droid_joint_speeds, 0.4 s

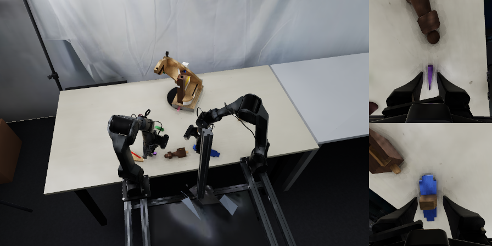R joints 56 104 -49 4 44 -5, 150 -69 25, -3 -5 -100, 84 -54 1, 58. L joints -28 91 -30 -3 34 89, 177 199 18, 0 0 -100, -91 41 0, 29. Camera -560 166 1146, 62 -12 -78, -18 -98 0

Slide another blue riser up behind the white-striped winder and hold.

[0.00, 0.00, 0.00, 0.00, 0.00, 0.00, 0.44, 0.01, 0.00, 0.00, -0.01, 0.01, 0.02, 0.74]
